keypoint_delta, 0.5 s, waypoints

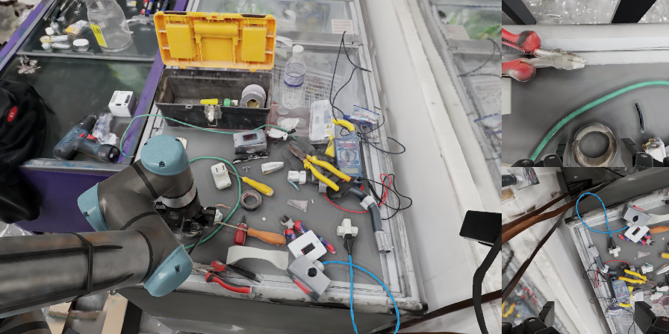R 292 341 126, 18 88 44, -92 -1 39, 88. L -147 752 327, 0 100 0, -99 0 11, 60. Camera 768, 0 83 56, 100 0 0

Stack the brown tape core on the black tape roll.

R500500500 L500507500540500496460500504
